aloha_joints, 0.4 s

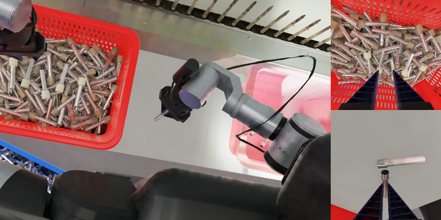R joints -54 -9 68 -61 -56 69 12, 265 35 14, -10 9 -99, -67 -74 0, 12. L joints -27 83 -38 -90 84 70 65, 308 454 182, 0 1 -100, 20 -98 -1, 33. Camera 98 208 966, 18 -18 -97, 16 -96 21
[-0.478, 1.456, -0.666, -1.568, 1.467, 1.227, 1.129, 0.32, -0.936, -0.166, 1.187, -1.058, -0.976, 1.197, 0.203, 0.11]

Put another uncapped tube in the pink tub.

[-0.612, 1.373, -0.649, -1.940, 1.357, 1.441, 0.696, 0.85, -0.969, -0.237, 1.196, -1.221, -0.990, 1.269, 0.296, 0.00]
